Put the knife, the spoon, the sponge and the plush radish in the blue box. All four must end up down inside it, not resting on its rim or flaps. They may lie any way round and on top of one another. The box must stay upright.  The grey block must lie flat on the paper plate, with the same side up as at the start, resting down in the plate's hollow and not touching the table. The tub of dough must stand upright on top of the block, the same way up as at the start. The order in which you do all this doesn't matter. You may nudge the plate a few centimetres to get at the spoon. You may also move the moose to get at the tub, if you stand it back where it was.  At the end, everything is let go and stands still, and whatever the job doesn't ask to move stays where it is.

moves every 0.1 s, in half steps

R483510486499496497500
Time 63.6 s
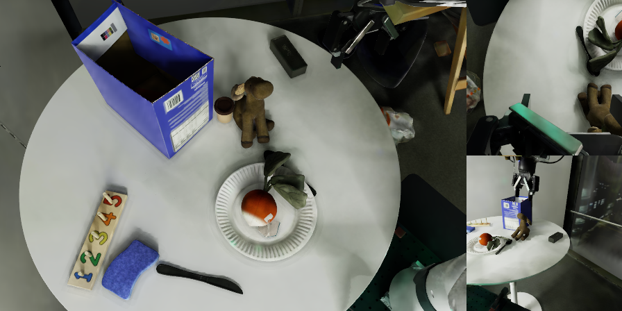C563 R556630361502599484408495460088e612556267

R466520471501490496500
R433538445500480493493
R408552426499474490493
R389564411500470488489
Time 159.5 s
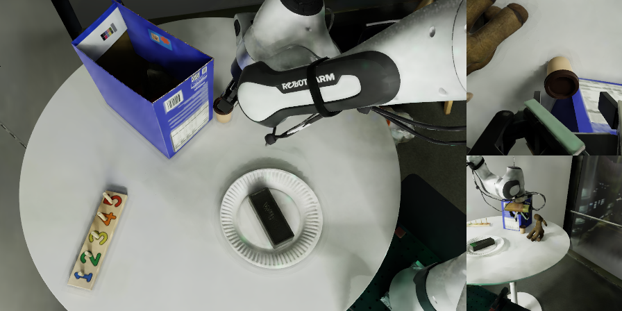C563 R499679376471594517450500414067e588561291

R466582523
R464582527
R463570528
R462560530
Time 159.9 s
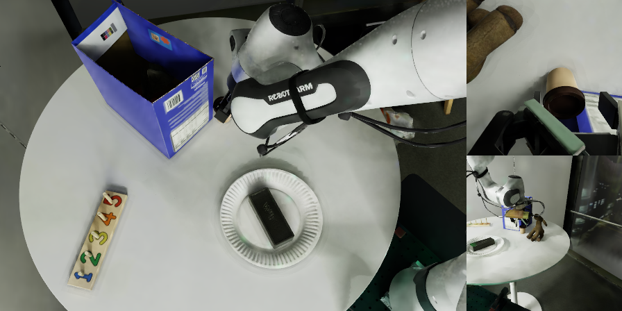C563 R497689376472594516450500414067e583564296

R468540527
R472526525
R477514521
R480508520
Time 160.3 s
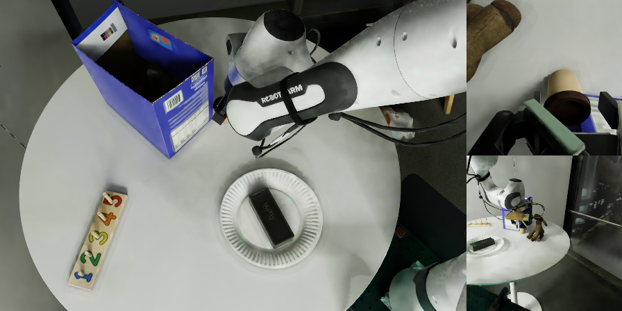C563 R496692377471594516450500414067e580566299

R481508519501500503460
R482510517501500503460
R484510514502500501460
R488510511502500501460
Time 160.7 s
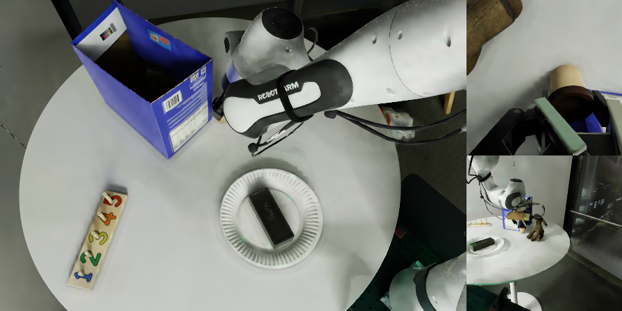C563 R494692379470594517449500414051e580567299

R494510506500500500460
R496510502500500500460
R499510502500500500460
R500510500
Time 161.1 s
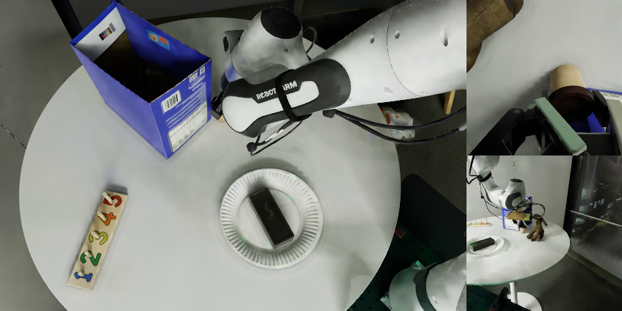C563 R493692380470594517449500414051e580567299

R500510500
R500510500
R500510500
R501510498
R501510498
R501510498
R501510498
R501510498
R501510498
R501510498
R501510498
R514496483
R526484467
R545464441
R564446415498504499490
R577424381498514499490
R584408356498524499490
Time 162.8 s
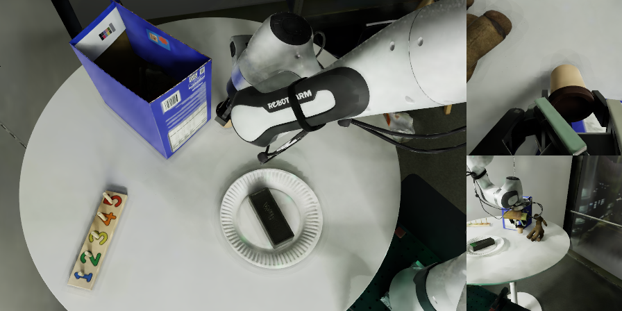C563 R498688372470594517447499415051e585563293

R586406331499534497490
R589410315498542496490
R594426308501548496490
R600440310501552496490
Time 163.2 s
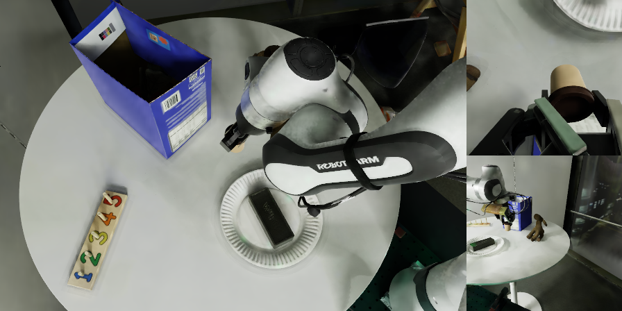C563 R503678347474594520433497426051e599557275

R603460323503550495490
R604474341505550496490
R598484371509544497490
R590490391508542498490
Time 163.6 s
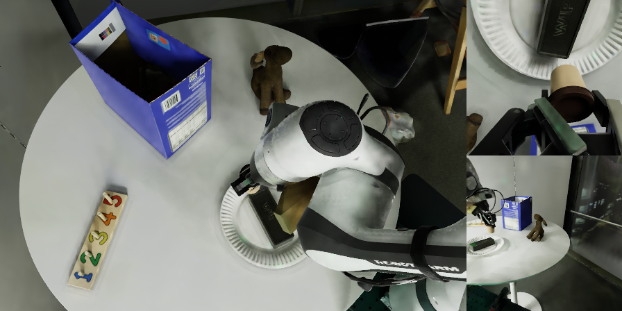C563 R511675323480595524419498441051e613558256

R577494419508534498490
R565494437507528500490
R552494464506520502490
R541492484504516501490
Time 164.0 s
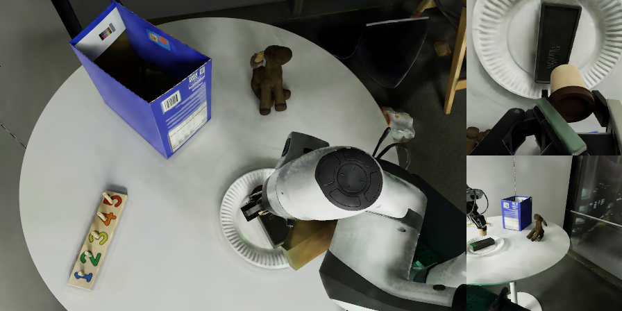C563 R516675313482594528414499449051e621561247

R534494496503512499490
R529494500503510499490
R527496499503508499490
R527496499503508499490
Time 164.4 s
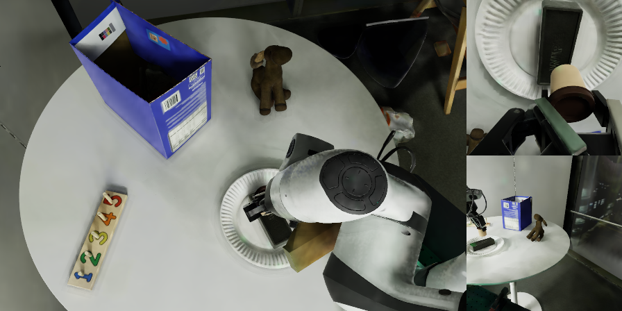C563 R518675313483594529413499451051e622562245

R524494499503506499490
R517494499
R508494498
hold
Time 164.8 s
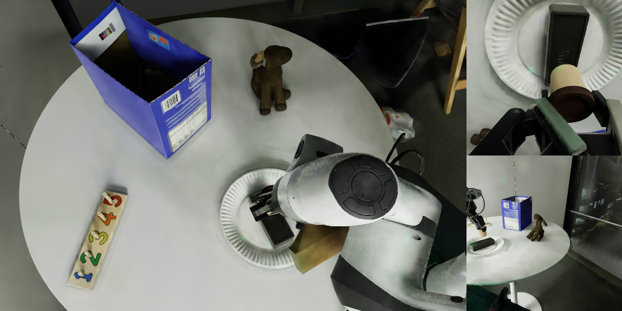C563 R521674313484594530411500453051e625563243

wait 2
R497504501
R497504501
R497504501
R497504501
R497504501
R497504501
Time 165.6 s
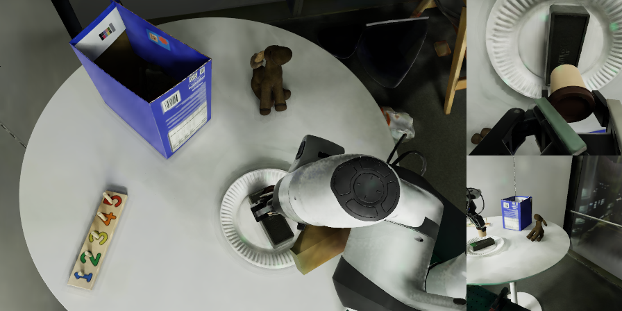C563 R521674313484594530411500453051e626563243

R497502501
R496500502
R494498501
R494498501
R494496501
R493496503
R496498502
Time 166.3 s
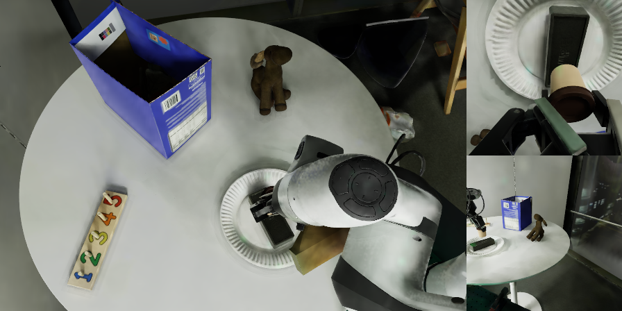C563 R521674313484594530412500453051e625563243

R496498502
hold
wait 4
R501516503
R500532500
